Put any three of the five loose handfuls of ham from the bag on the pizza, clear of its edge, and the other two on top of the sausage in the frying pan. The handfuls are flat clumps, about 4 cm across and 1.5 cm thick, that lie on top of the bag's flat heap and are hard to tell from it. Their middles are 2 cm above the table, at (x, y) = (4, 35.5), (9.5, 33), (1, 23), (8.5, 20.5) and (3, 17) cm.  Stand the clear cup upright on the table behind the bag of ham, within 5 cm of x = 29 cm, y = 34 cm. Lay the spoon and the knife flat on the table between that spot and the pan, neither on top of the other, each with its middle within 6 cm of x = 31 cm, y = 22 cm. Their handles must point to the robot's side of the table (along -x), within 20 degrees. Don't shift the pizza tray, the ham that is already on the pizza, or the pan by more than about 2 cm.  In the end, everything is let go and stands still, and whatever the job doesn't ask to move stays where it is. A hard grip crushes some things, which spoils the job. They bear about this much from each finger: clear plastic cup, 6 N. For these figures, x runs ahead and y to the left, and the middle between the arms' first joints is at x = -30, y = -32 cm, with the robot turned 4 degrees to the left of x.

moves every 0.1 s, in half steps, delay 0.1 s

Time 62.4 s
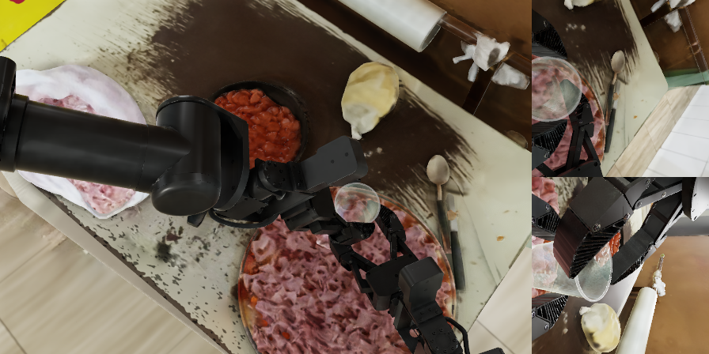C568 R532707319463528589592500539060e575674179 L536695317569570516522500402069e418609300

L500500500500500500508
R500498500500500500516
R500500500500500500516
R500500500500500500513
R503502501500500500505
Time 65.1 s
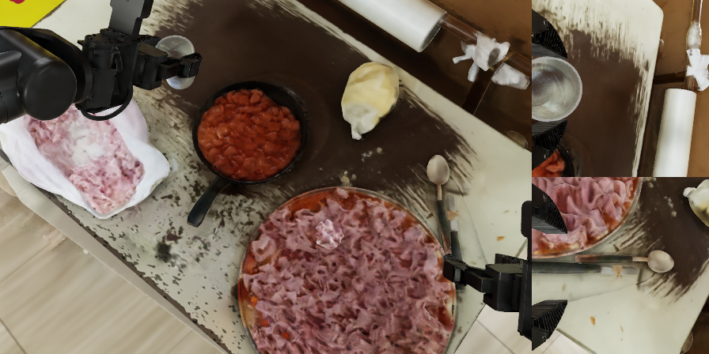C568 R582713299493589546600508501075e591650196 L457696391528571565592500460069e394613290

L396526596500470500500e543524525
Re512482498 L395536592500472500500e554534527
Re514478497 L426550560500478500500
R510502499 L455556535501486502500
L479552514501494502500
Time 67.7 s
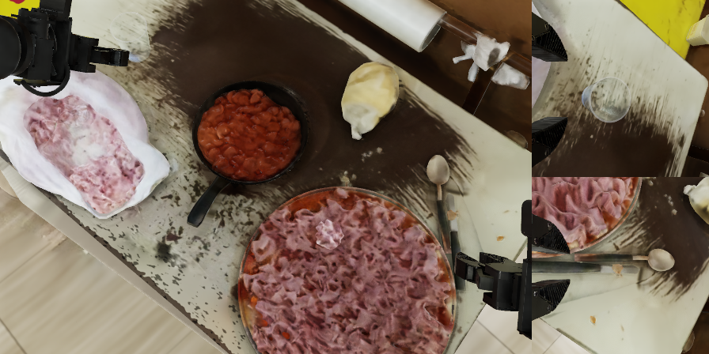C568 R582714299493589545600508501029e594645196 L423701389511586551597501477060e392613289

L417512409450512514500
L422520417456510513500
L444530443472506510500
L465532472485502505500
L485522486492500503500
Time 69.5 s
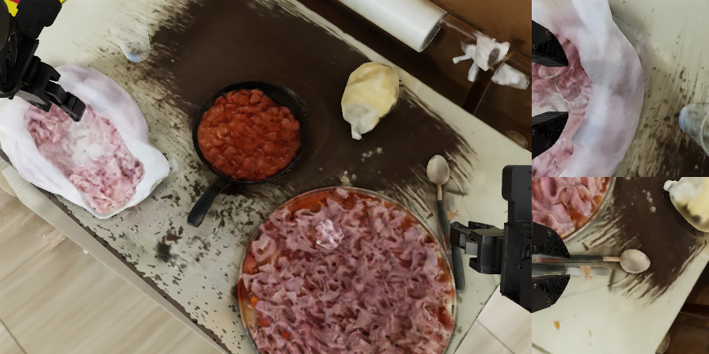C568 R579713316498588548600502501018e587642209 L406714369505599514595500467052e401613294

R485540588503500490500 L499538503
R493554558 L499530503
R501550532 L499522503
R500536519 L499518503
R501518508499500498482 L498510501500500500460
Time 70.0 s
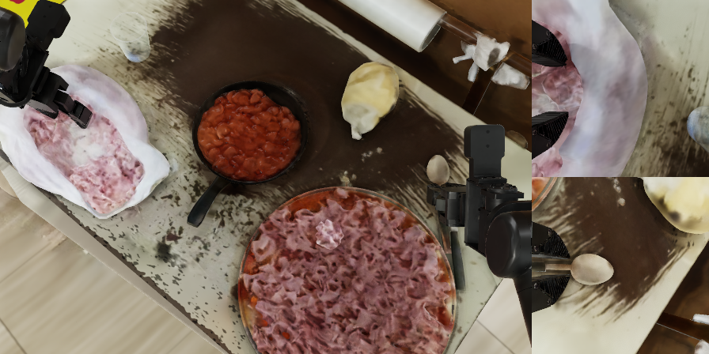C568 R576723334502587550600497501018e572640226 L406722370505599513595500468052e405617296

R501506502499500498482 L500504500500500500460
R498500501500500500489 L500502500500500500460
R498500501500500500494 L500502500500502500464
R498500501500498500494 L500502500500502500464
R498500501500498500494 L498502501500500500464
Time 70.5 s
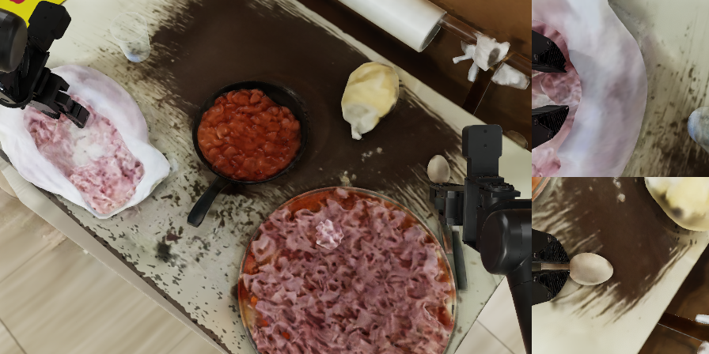C568 R577725334502587550600497501006e570640228 L406723370505599513595500467037e405617296

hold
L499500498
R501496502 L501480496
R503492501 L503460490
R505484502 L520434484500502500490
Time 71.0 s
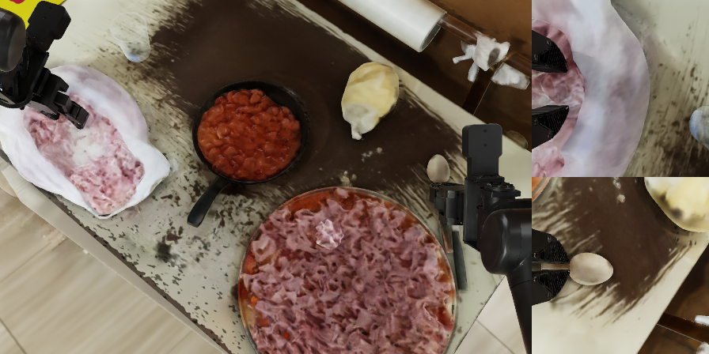C568 R577724334502587550600497502006e570639228 L406721369504599513595500467037e404616295

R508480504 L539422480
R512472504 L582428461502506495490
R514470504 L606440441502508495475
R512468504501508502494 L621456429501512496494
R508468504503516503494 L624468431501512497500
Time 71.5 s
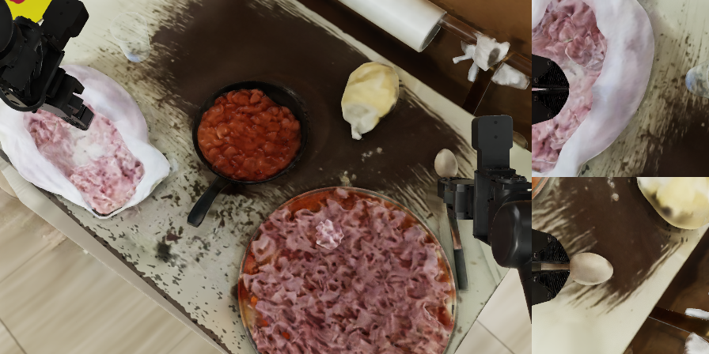C568 R579719335503587549600496501006e571637228 L421706358504599513593501464000e393609290

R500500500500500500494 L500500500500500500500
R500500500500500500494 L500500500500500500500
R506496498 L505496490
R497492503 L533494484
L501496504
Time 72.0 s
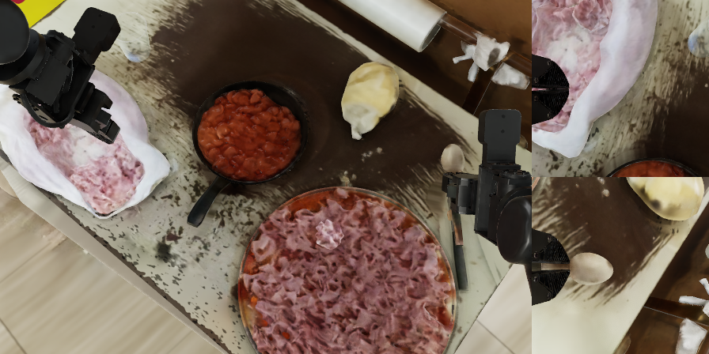C568 R580716336506586550600496496006e571636228 L431705352504599512592501462000e392609288

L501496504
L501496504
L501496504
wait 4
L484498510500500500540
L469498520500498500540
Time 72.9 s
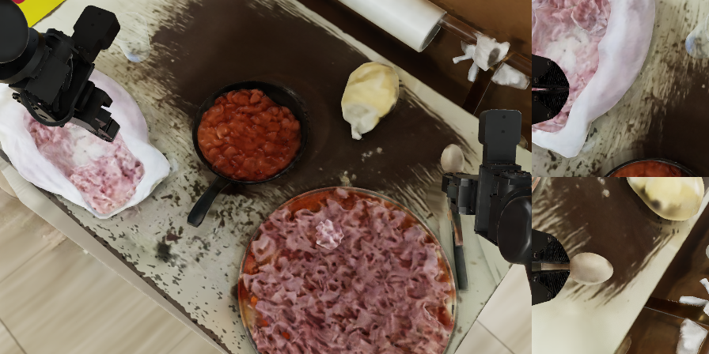C568 R580716336505586550600496496006e571636228 L430704353504599513592501462003e392609289

L439498538498496501540
L419498552498494501527
L406506557496492501514
L407516554496492501507
L430526537498494505500
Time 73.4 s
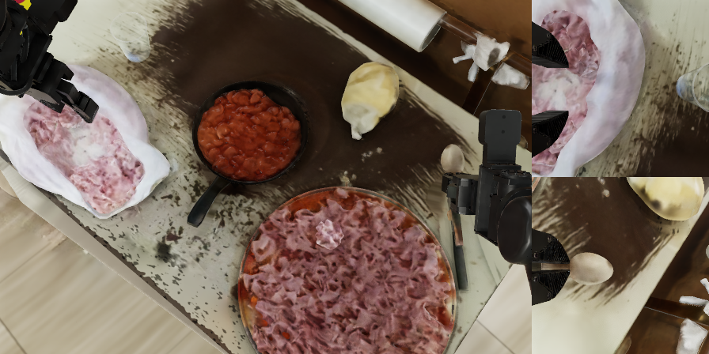C568 R580716336505586550600496496006e571636228 L413704365506599512594499465050e397608292

L457532522499496504500
L483524506
L491510499
L499504498
hold
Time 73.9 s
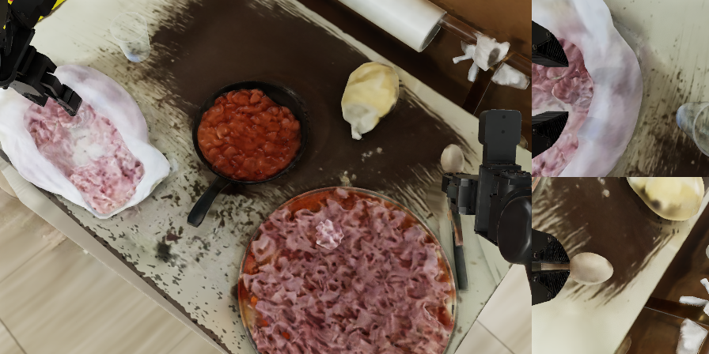C568 R580716336505586550600496496006e571636228 L406708369504599511595500467052e403611295

hold
L502520499
L504538499
L503560497
L502572499
L502560499
L497542499
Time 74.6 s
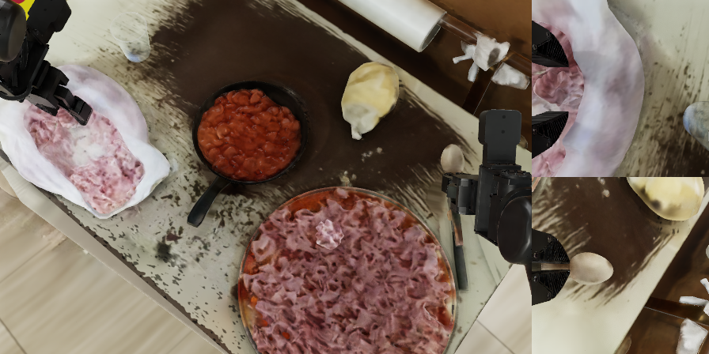C568 R580716336505586550600496496006e571636228 L407720370504599512594500467052e406616296

L496520499498500501460
L497508499498500501460
L499504498498500501460
L499504496498500501467
L499504496500500500467
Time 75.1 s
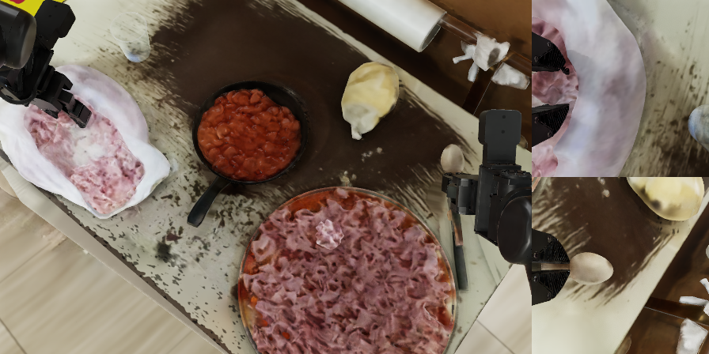C568 R580716336505586550600496496006e571636228 L407723370504599511595500468034e409619297

L501504496500500500467
L501502496
L499502496
L499502496
L499502496
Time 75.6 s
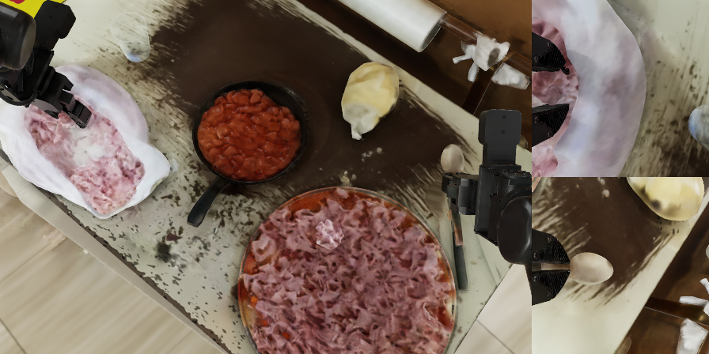C568 R580716336505586550600496496006e571636228 L407723370504599512595500467034e408619297

L499502496
L499502496
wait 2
R499498498 L500480494
R497498497500504500494 L501460491
R497496497501508502494 L519442489
R490496495501508502494 L539434484502504499490
R492494494501510502494 L580440463503506497490
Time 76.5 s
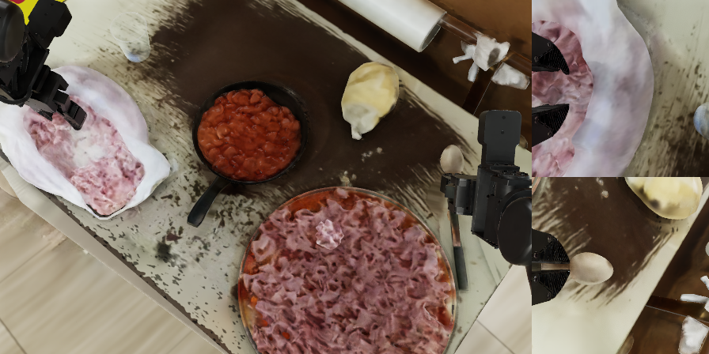C568 R579715335507586550600497492006e572637227 L408716366502600510595501468034e403614295

R487492494501512504494 L609450449503508497490
R489492493501514504494 L623462435501510496490
R489492493501516504494 L626470436502510495490
R487492492502520506494 L623480435503510497490
R485492493502520506494 L621486434501512497490
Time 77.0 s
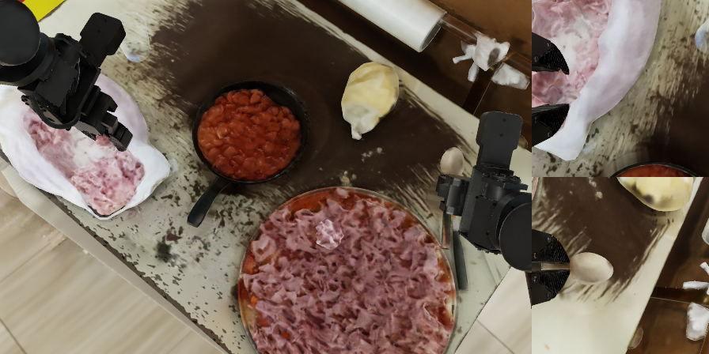C568 R577713333512586549598499479006e572641225 L434708350503599510592500462034e394610290

R483492493502522506494e504518488 L623490433501512497490
R483490493502524506494e504518488 L623492433502512499490
R490492489501522504494 L621498429502512499490
R486494490502522506494 L620502430502512499490
R485492493504522505494 L619506428500512500490
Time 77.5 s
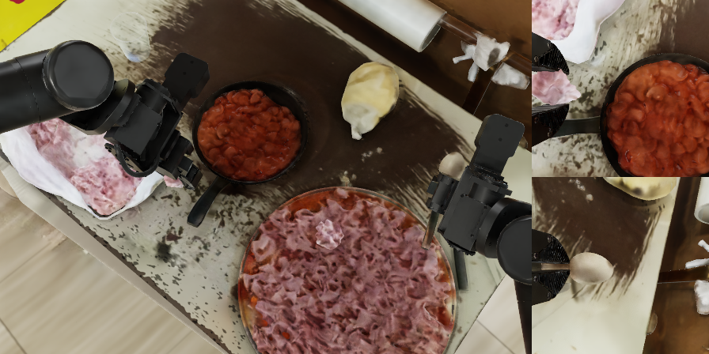C568 R574711331518586547591503459006e572647222 L465707332505599510588500453034e399610293

R481492494502522506494 L621506428500512500490
R480492492502520506494 L621510429502510499490
R483490493502518506494e501510491 L620512432502510499490
R485492493501514504494e506504492 L618520431500510500490
R494494494502512499494 L615524434502508499490
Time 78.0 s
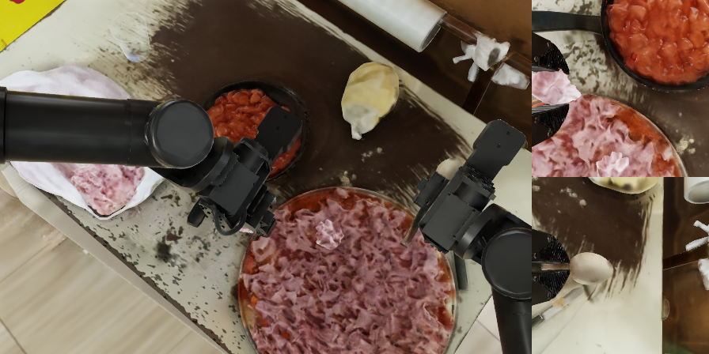C568 R570709329522586545582509443006e570652220 L495710313506599509584500446034e417611300

R490492497503510501494 L585532453
R489498493501508502494 L559534469500504500490
R490494497501506502494 L528536490
R490496497501506502494e511490500 L513536502
R494496500e513488500 L503520508
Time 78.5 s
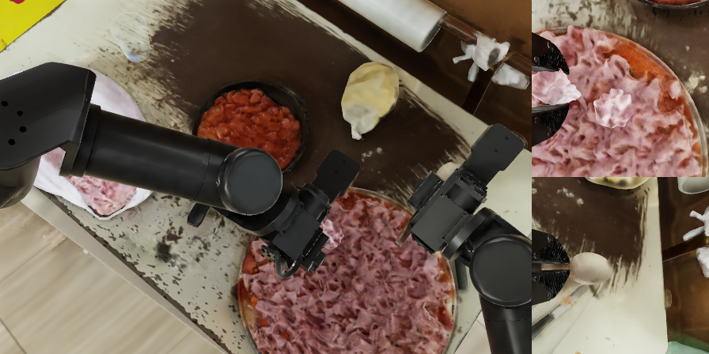C568 R569708327525586544576510436006e570654219 L511719303506599508581500442034e434615302

R504496501 L502504506
R503496501 L505496507
L505496507
L505496507
L505496507
L505496507
L504498505
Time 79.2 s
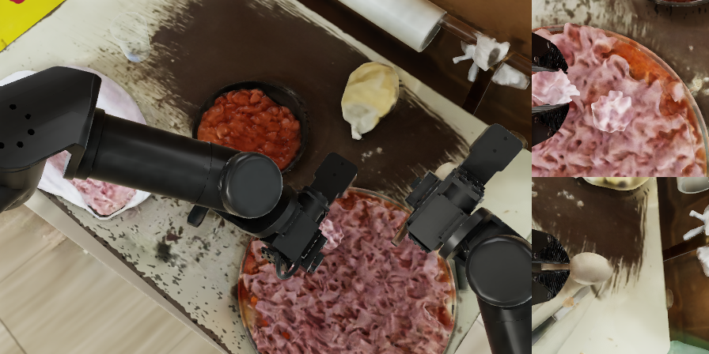C568 R568708327526586544576510436006e571653219 L510721303506599508582500442034e434616302

L503498503
hold
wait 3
L501500502500500500521
L501500502500500500521
L500474500501500497519
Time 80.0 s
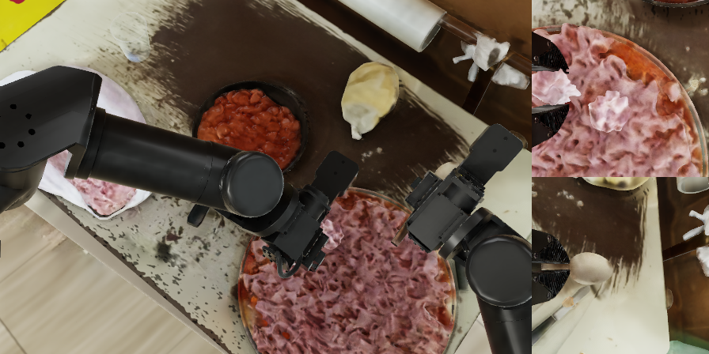C568 R568707327526586544576510436006e571653219 L511720304506599509582500442040e433616302

L499450498503500497508
R492500503e510484505 L511410500529504481486
R484500503e509482507 L520384502554510468485
R474498509 L545400484561514462488
R462500511 L565430481561514462495
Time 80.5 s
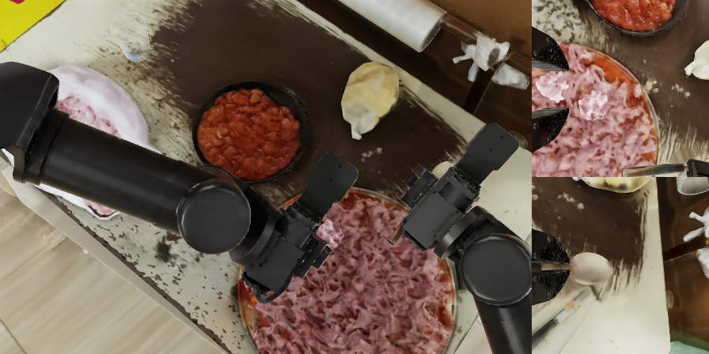C568 R567707328526586544575510435006e572651219 L515701307522590537580504440041e426612301

R454500514 L579492476558514465500
R456502513 L591540481558514465500
R465502510e491486516 L564566490539510478500
R475500507e498482513 L537564504523504488500
R493498505 L515534512513500495500
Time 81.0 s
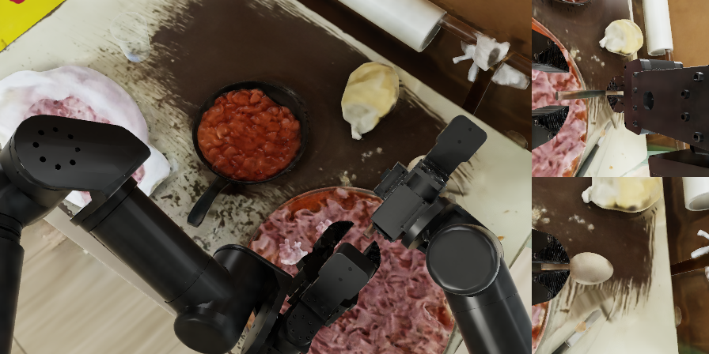C568 R557707331526586544576510435006e568650223 L535699306551552569576511436038e438626301

L500520500
R496502499 L498506501
R496502499 L500504500
R496502499 L497504499
R496502499 L497504499
L499504498
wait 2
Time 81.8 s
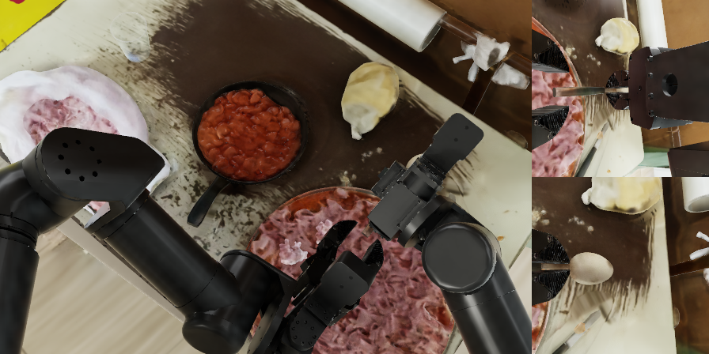C568 R557707331526586544576510435006e568649224 L537702307552549571576512436038e441630300

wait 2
L511510513
L525522527
L528524537
L528524537
L517514524500498500462
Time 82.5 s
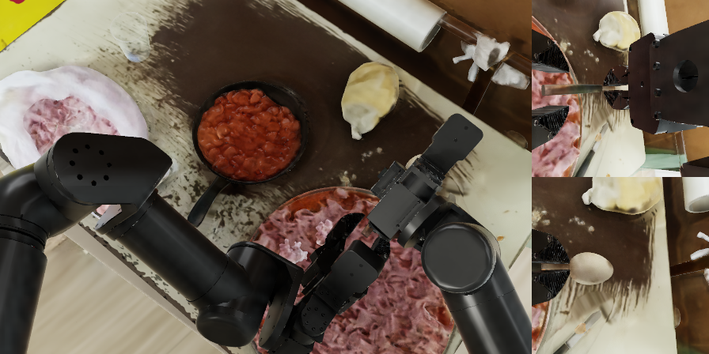C568 R557707331526586544576510436006e568649224 L541707312552549570576513436038e443632299

L505504509500498500462
L502498499499500498472
L500498500499500498488
L500498500500500500488
L500498500500500500488
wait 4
R503500501500500500537
R503500501500500500537
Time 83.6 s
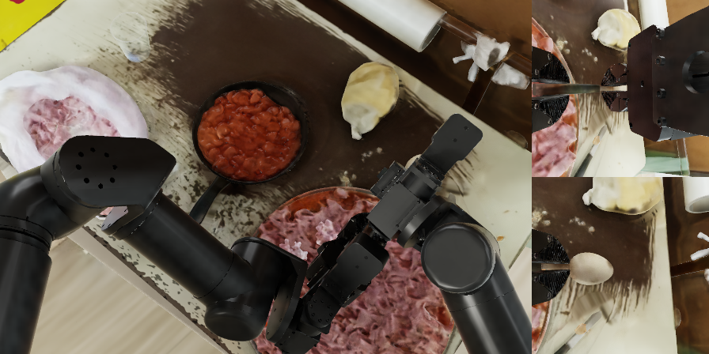C568 R556707331526586544576510436009e568649224 L542708314551549571576512436013e444633299

R500500500500500500530
R500498500500498500512
hold
hold
hold
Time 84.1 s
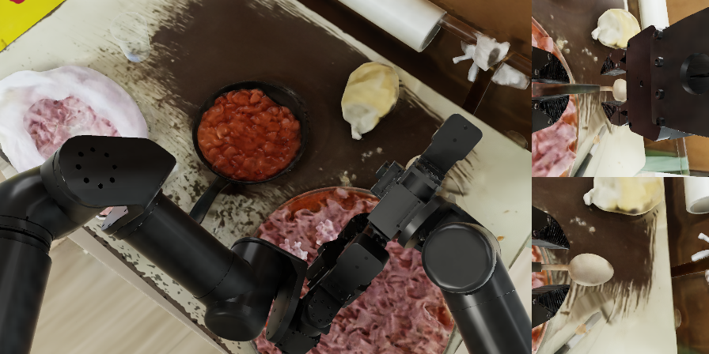C568 R556708331526586544576510436041e568649224 L542708314551549570576512436013e443633299

hold
R505486502 L493508498
R508474506 L485514495
R515464505 L456506513
R518464504497498499500 L434492534496498499490
R529476487496486499492e538462493 L408480569496496499490
R543488472494478500492e556460478 L396476584496498499490
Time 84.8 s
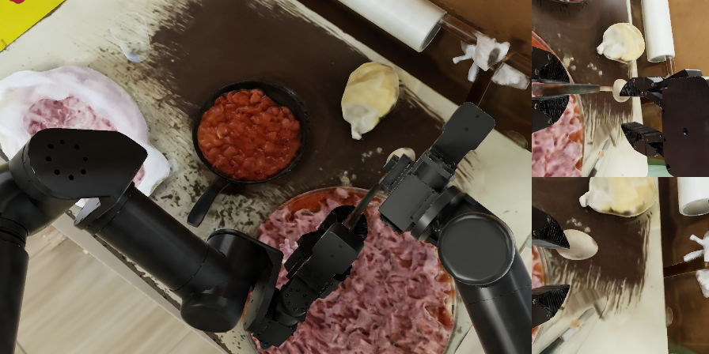C568 R558702331523587543578510439040e571645224 L533707319551550570576511436013e434630300

R567506449488464496494 L387480595496496499490
R564516441484452497500 L390482596495494498490
R571526437482448496500 L390486598493494498490
R572530439482448496500 L389488601494494500490
R567536442483456495500 L389490605496492499490e411488457
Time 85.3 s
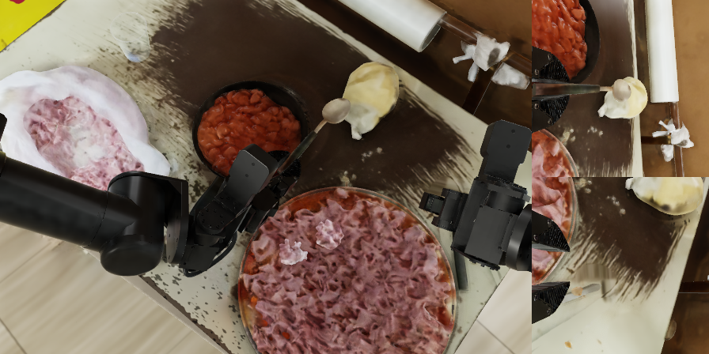C568 R571706318507592539596504474034e584634219 L506703342551553568578506437013e405621295

R560538449485462495500 L391494604493492498490e425494456
R537536468490474497500 L391500604493494498490
R524528485495488498500 L391502606496494499490
R509516497 L389510607496492499490
R504506501 L391518606496494499490
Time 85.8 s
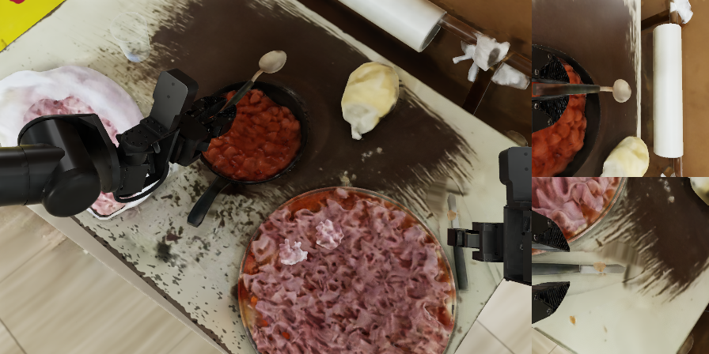C568 R581714309500595531600501498034e586628218 L479704368549556567580502440013e390619287

L399540597496494499490
L407560586496494501490
L443580548
L469586521
L491574499
